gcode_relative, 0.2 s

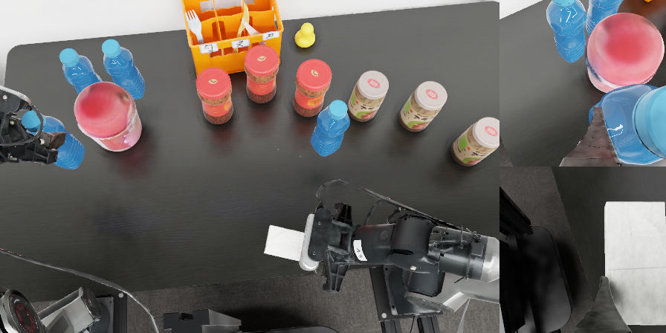R 72 -112 109, 16 52 -84, 95 -31 0, 49. L 305 324 195, 51 -29 -81, -49 -87 0, 53. Camera -46 -5 895, 34 -2 -94, -11 -99 -1

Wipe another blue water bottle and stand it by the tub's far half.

T1 G91 G1 X-2.1 Y0.4 Z0.5 A0.1 B-0.3 C0.7 S33.7
T2 G91 G1 X45.9 Y16.2 Z-21.4 A0.2 B-0.3 C1.9 S38.1
